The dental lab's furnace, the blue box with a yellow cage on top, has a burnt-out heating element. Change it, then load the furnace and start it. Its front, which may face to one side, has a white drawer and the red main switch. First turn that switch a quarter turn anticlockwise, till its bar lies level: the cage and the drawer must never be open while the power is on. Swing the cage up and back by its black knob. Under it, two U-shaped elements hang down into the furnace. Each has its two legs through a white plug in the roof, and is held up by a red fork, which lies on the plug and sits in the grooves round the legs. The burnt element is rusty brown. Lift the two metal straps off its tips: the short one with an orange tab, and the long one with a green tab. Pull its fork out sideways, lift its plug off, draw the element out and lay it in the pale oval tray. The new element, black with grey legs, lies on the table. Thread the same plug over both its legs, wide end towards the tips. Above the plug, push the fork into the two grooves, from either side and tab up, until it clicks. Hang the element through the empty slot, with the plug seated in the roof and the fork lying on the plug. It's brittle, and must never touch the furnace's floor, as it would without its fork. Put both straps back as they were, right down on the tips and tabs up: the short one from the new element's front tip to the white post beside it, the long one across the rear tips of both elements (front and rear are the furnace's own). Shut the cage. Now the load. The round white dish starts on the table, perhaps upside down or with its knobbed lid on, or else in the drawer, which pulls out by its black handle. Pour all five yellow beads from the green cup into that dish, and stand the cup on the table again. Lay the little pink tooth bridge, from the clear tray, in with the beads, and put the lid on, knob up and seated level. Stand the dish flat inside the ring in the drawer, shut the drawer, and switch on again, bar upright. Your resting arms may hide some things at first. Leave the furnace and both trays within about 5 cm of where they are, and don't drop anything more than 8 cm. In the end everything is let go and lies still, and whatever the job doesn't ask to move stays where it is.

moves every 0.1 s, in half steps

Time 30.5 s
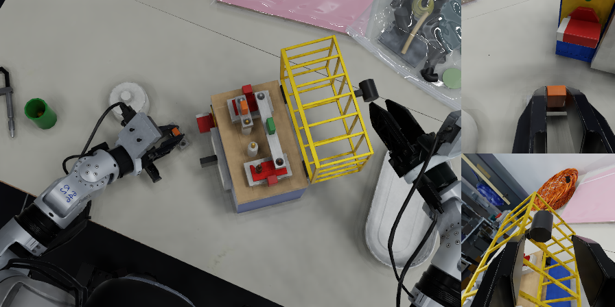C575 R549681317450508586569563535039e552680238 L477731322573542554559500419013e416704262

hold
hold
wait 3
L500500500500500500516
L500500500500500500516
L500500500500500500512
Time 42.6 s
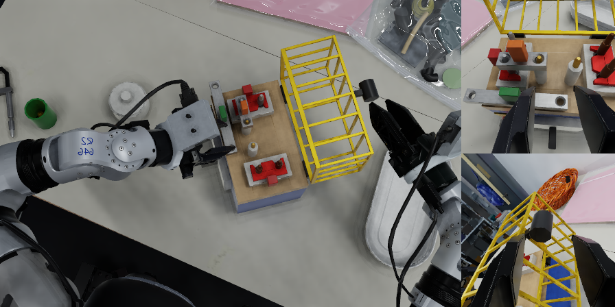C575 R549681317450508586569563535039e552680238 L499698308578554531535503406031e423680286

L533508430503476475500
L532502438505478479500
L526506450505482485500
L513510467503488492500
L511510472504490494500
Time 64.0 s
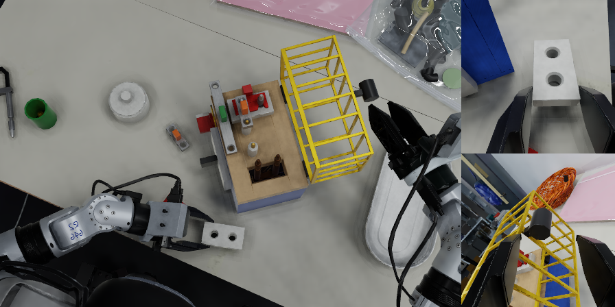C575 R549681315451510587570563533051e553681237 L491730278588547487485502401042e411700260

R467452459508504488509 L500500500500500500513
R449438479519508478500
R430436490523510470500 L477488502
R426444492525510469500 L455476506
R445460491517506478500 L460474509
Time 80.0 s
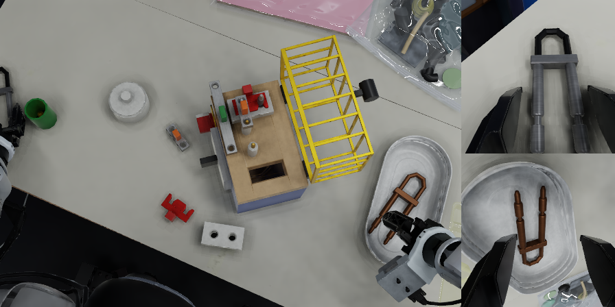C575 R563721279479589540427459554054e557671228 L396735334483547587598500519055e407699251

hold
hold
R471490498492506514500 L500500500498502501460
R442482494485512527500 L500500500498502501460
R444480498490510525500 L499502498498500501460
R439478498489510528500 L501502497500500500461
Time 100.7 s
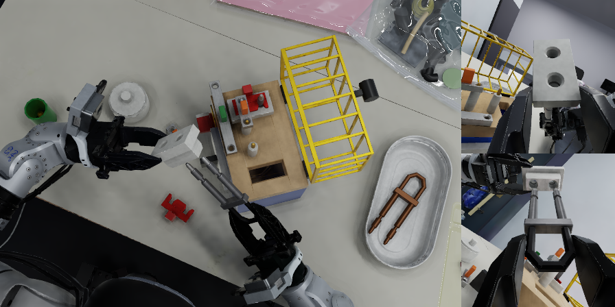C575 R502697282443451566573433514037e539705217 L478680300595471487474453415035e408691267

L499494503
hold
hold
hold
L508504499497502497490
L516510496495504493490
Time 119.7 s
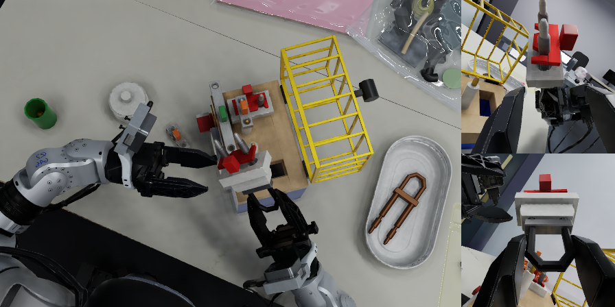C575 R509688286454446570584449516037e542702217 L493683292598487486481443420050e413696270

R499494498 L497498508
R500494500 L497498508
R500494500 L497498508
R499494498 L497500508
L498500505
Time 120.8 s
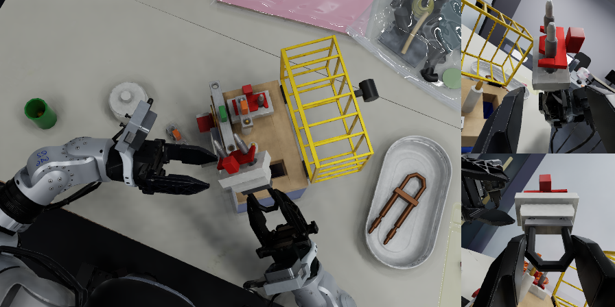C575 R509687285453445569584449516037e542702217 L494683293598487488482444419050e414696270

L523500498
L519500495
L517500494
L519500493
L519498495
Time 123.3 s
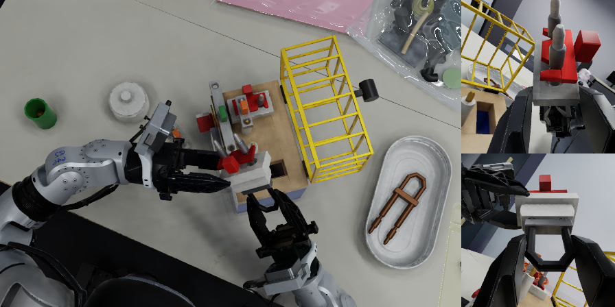C575 R509687285453445569584449516037e542702217 L500683292598487488483443419036e418698273

L491488510
L490484514
L494488511
L494492507
L497496503
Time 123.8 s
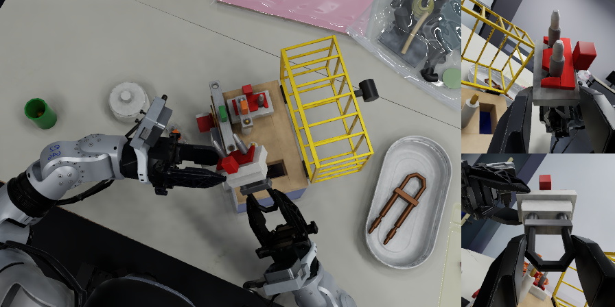C575 R509687285453445569584449516037e542702217 L498681294598488488483443420036e418696273

L497496503
L499496503
L499496503
L499498503
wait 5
R501502502498500501514
R501502502498500501514
R500500500500500500511
R497502499
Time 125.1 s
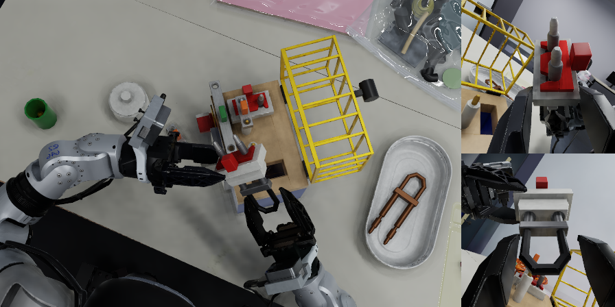C575 R509686285454444569585450516049e542702217 L498681294598487488483443420036e417696273

R497502499
R497504499
R497504499
R498502501
hold
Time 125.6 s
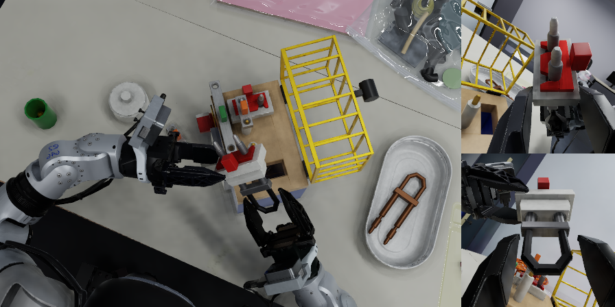C575 R509687285454444569585449516049e542702217 L498681294598487488483443419036e417696273

R513516482
R524532463
R536544450
R538542449
R527528464
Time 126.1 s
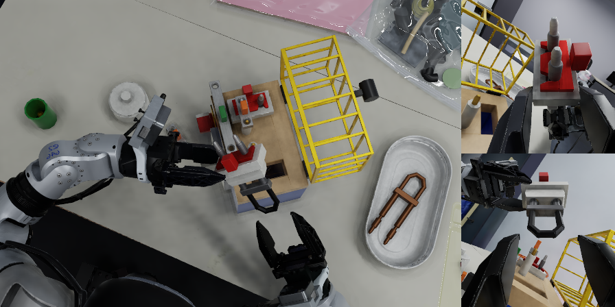C575 R514694277453445569584449516049e541703213 L498681294598487488483443419036e417696274

R513514482 L508500503511498511490
R505504496 L513500506521494522490
R504502499 L517504506529492530490
R504502499 L517508506529492532490
R504502499 L518508508529490532490
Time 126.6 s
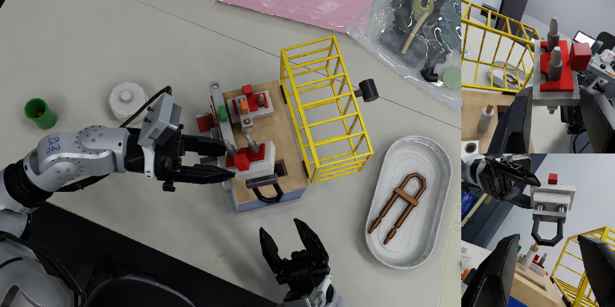C575 R515694276453444569584449516049e541703213 L501680295600505492495457410036e419691279

L518508508529490532490
L516508509529490532490
L516510509527490532490
L515510511527490532490
L515510511527490532490
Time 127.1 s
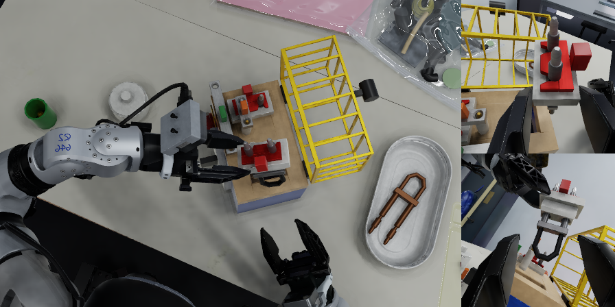C575 R515695276453444569585449516049e541703213 L505680297597526500506479403036e422684285

L513512512527488532490
L513514512525488531490
L508516510517492523490
L504518509510494515490
L502520510506494510490
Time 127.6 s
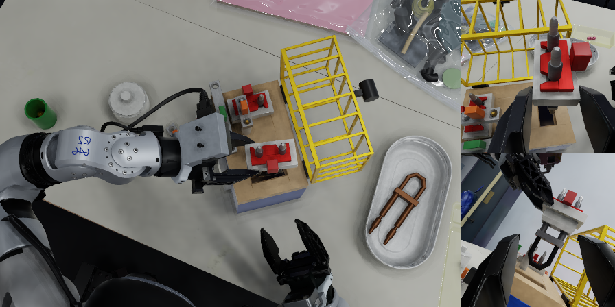C575 R515695276453444569585449516049e541703212 L508682298589544511513498401036e428677290

L504516511507494508490e517510504
L504508509507494506490e514508503
L500500511505494502490
L496498512504494500490
L499496509
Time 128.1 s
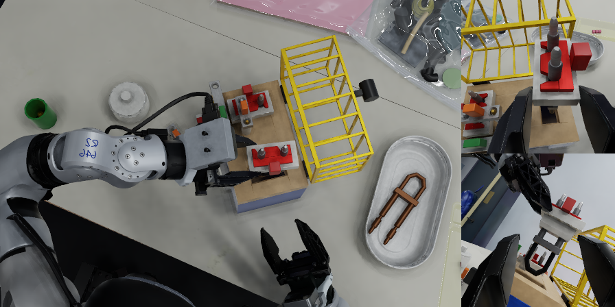C575 R515695276453444569585449516049e541703212 L508684298588546513514501401036e430678290

L499498509
L499498509
L499498509
L500498506
hold
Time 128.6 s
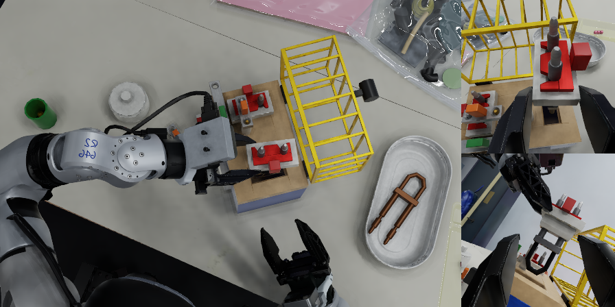C575 R515695276453445569585449516049e541703212 L508684298588546514515502401036e430678290

hold
hold
hold
L500506500500496500490
L501512502500490500490
L501530497497490499490
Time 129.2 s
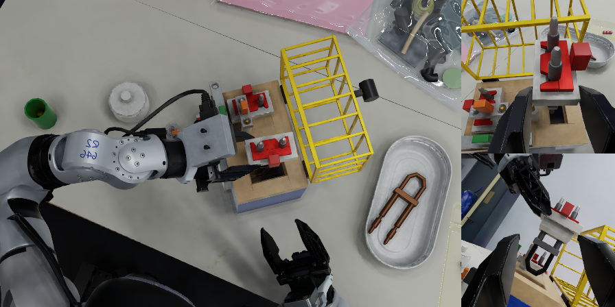C575 R515695276453445569585449516049e541703212 L508685300587546519520503402036e430680290

L503544490497494499490
L502554493500494500490
L503550497504494499490
L503550497504494499490
L503548497
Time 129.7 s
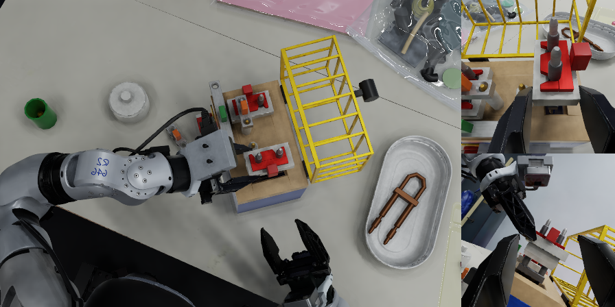C575 R515695276453445569585449516049e541703212 L508697299586546523526501403036e428688286

L504532494504498499490
L504522494
L503522492
L502526493
L503522492
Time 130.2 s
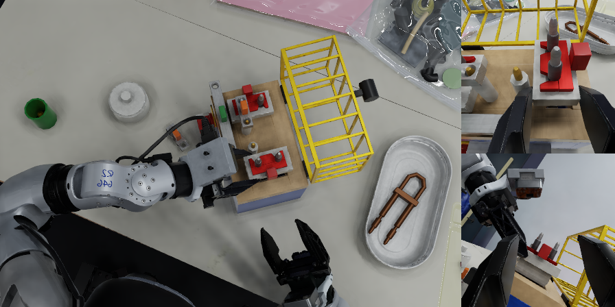C575 R515695276453445569585449516049e541703212 L508703299586545525527501404036e427692284

L503520492
L500522496
L499522496
L500526496
L500528496
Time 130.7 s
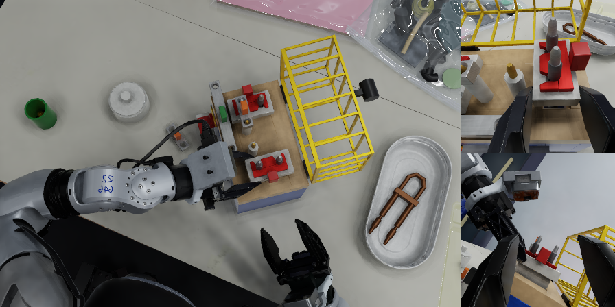C575 R515695276453445569585449516049e541703212 L509704299587542524526502403036e426693282

L499528496498500507490
L497526497497500508490
L495526498497500508490
L495526498497498508490
L497526497497498508490
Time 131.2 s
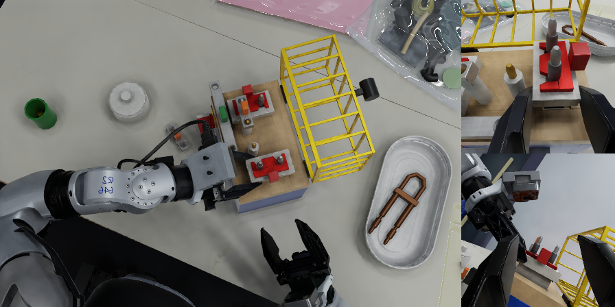C575 R515695276453445569585449516049e541703212 L509704298588541524525502403036e426693282

L497526497497498508490
L495526498497498510490
L495526498497498510490
L495526498497498510490
L495526498497498510490
L493526498497498510490
L493526498495498510490
L495526498495498510490
L495526498495500510490
L495526498497500508490
L495526498497500508490
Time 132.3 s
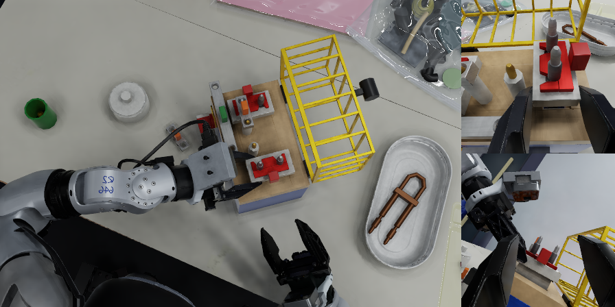C575 R515695276453445569585449516049e541703212 L509704298588541524526502403036e426693282

L497516497497500508490
L499506496497500510490
L499496496497500510490
L499488496
L499490496
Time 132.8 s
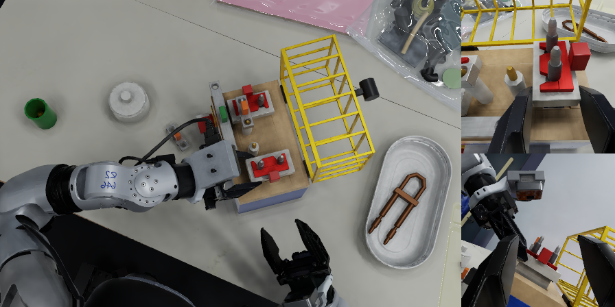C575 R515695276453445569585449516049e541703212 L509703299586545524526502403036e428692284

L499494496
L500498496
L500498496
L500498496
hold
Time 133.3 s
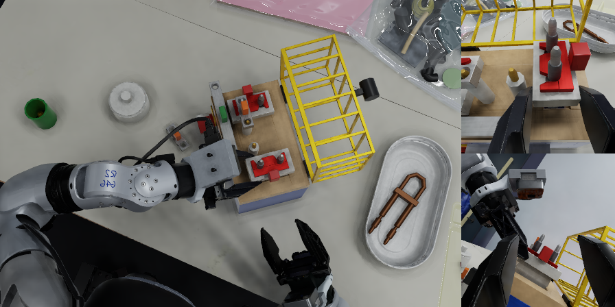C575 R515695276453445569585449516049e541703212 L509703299586546524526502403036e428692284

hold
hold
hold
hold
L500500496501502497490
L500500496
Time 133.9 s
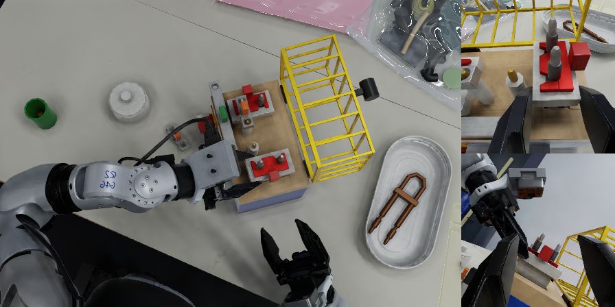C575 R515695276453445569585449516049e541703212 L509703298586545524526503403036e428692284

L500502496
L500504500
L500512500502502499490
L500516500
L498520501
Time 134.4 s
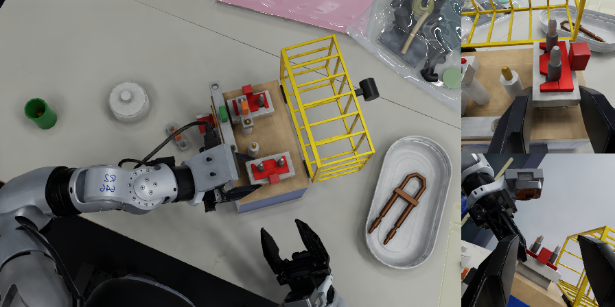C575 R515695276453445569585449516049e541703212 L509704298587544523524503403036e427692283

L499520503
L498516501
L500516500
L500516500
L500514500
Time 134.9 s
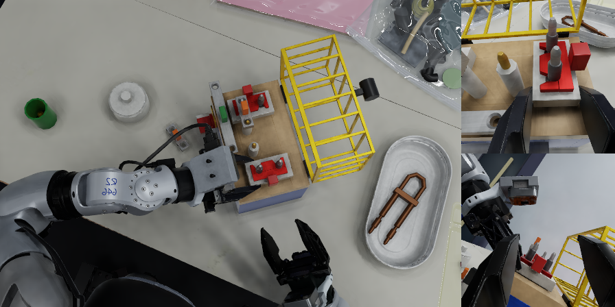C575 R515695276453445569585449516049e541703212 L509707298586544524525504403036e426694282

L500508500
L500504500
L500504500
L499504498
L499504498
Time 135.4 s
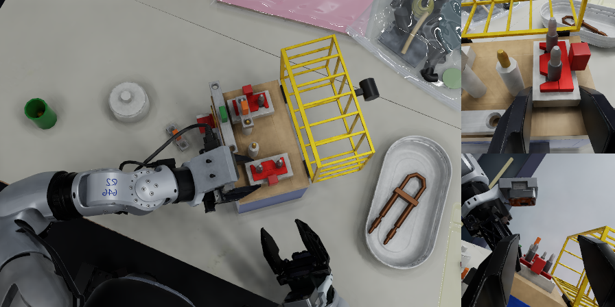C575 R515695276453445569585449516049e541703212 L509707298587544524525504403036e426694282

hold
L499504498
hold
hold
hold
L499502498498500501514
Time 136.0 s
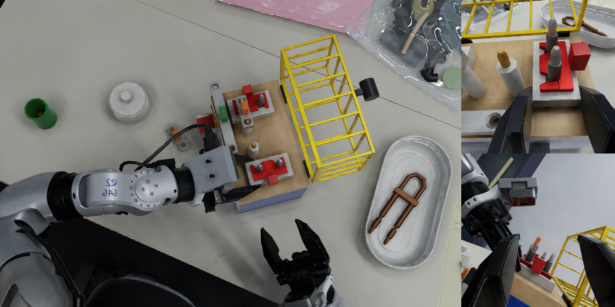C575 R515695276453445569585449516049e541703212 L509707298587544524525504403036e426694282

L499502498498500501510
L499502498498500501507
hold
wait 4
L481490496
L460478492
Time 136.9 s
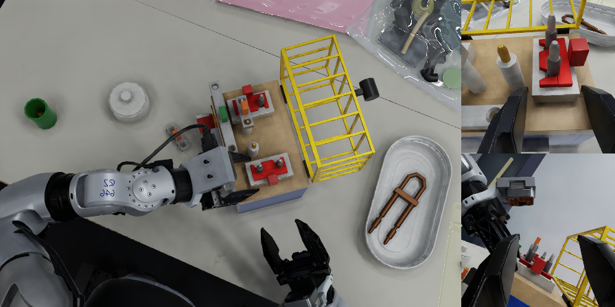C575 R515695276453445569585449516049e541703212 L507707298586545524525503403045e425693281

L458468497
L469462503
L469462527500504506500
L460464547498504516500
L467474547497502514500
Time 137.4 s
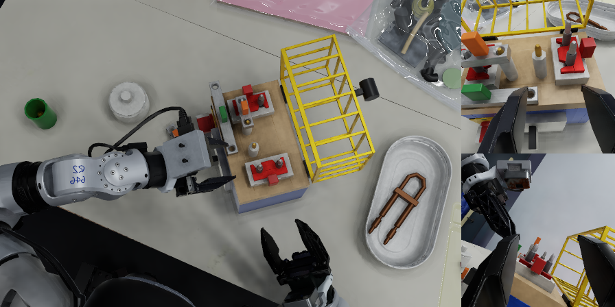C575 R515695276453445569585449516049e541703212 L498700302584549522523505403045e419685282

L468484551492500518500
L471490554491498521500
L470492556490496523500
L478502536490496514500
L484508536494494513500
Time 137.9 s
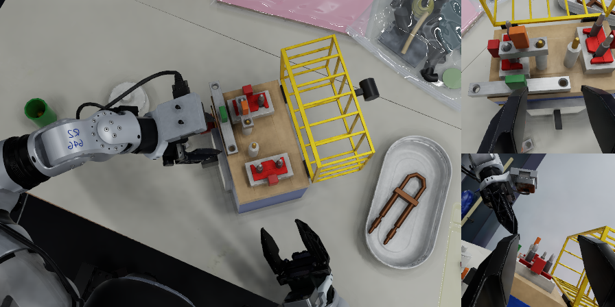C575 R515695276453445569585449516049e541703212 L494698310578560517521501402045e420677286

L490508536496494512500
L493504539498494511500
L491506533498494511500
L492504531499494509500
L494502528500494506500
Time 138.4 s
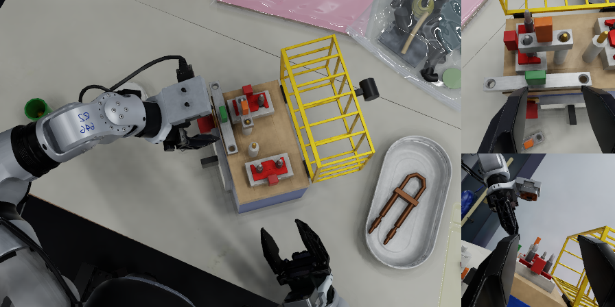C575 R515695276453445569585449516049e541703212 L493700316572567517523501403045e424675288

L495502527500496506500
L495500526500496506500
L496500523500496506500
L496498517
L496496512
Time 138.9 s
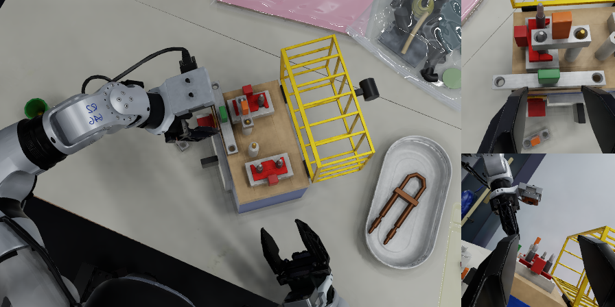C575 R515695276453445569585449516049e541703212 L493701318570570517523500403045e426674289

L497494510
L497492510
L497492510
L498494507
L498496507
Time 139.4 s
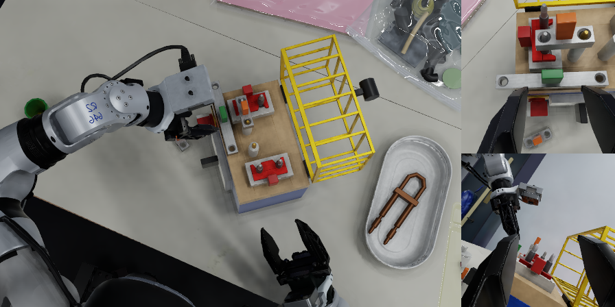C575 R515695276453445569585449516049e541703212 L493700319569570518524501403045e426673289

L500496504
hold
hold
hold
L504504500501500497492
L509508501500500496492
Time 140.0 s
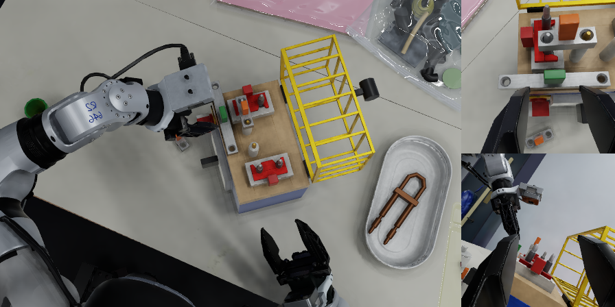C575 R515695276453445569585449516049e541703212 L493700320569570518525501403039e426674289

L515514501500500496495
L518514502
L515514505
L512516504
L512514504
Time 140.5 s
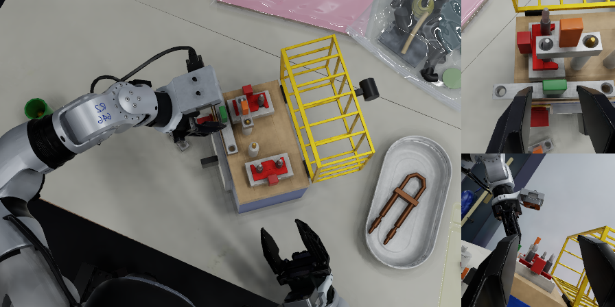C575 R515695276453445569585449516049e541703212 L496703320571568518524501403037e428676290

L514514503
L512516504
L510510503
L504506500
L502504499
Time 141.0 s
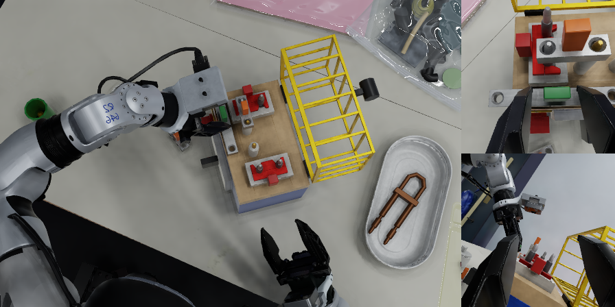C575 R515695276453445569585449516049e541703212 L498705321570568518525501403037e429677290

hold
L504502499
hold
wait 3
L500502500499500498463
L500502500499500498463
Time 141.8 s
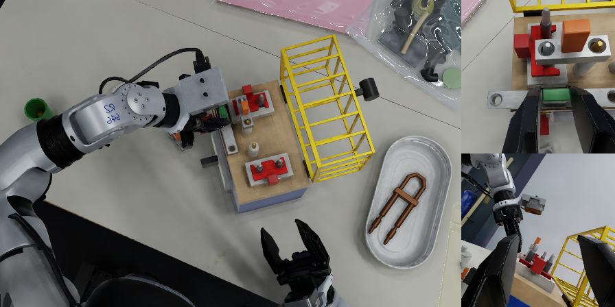C575 R515695276453445569585449516049e541703212 L498705321571568518525501403021e429677290

L500500500499500498478
L497500499500500500481
L499500498500500500481
L499500498500500500481
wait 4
L498484501
L498468501
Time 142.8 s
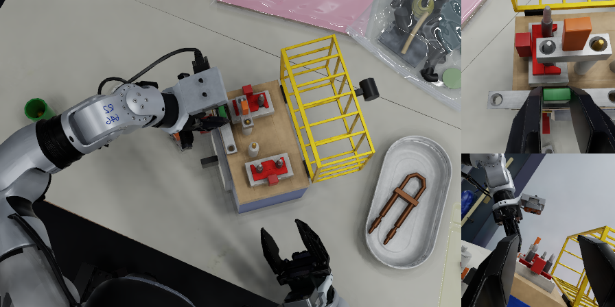C575 R515695276453445569585449516049e541703212 L497704321570568519525501403019e429676290

L502454499
L504450499
L502426499
L500402500
L507390495
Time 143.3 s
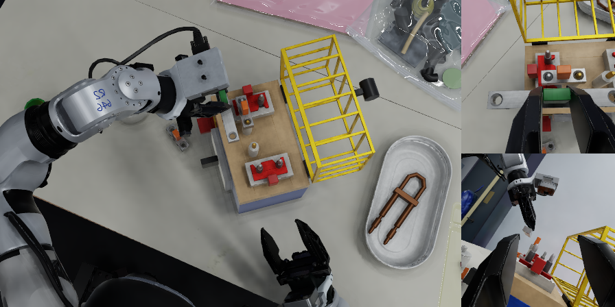C575 R515695276453445569585449516049e541703212 L498687321571567520525503403019e433668292

L514394491
L538430481494498502490
L556466474493498505490
L556488474493498505490
L552508480
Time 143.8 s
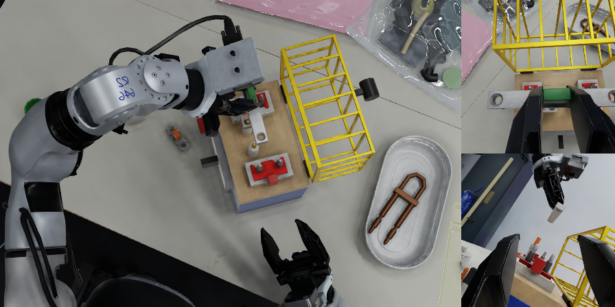C575 R515695276453445569585449516049e541703212 L509675316570569519524502403019e444659293

L547530482e529510502
L545540483501498502490e520514501
L530540489
L517540494
L506534498
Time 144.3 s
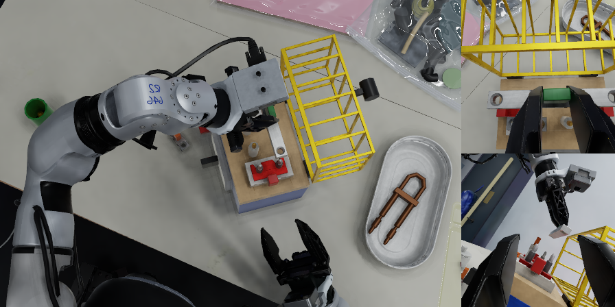C575 R515695276453445569585449516049e541703212 L514684314568570519526502403019e447663294

L507524495
L507518497
L506516498e489500500
L506514498e489498500
L505516496
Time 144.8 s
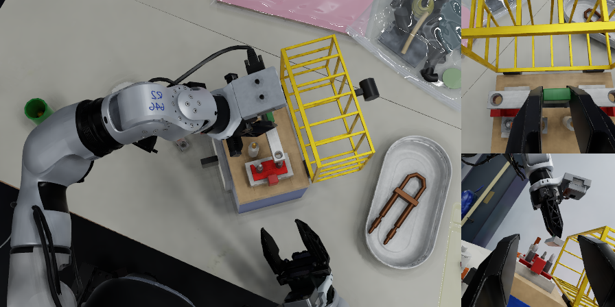C575 R515695276453445569585449516049e541703212 L514689314568570519525502403019e446665294

L509512495
L504512499
L504504500
L503498503
L503496503
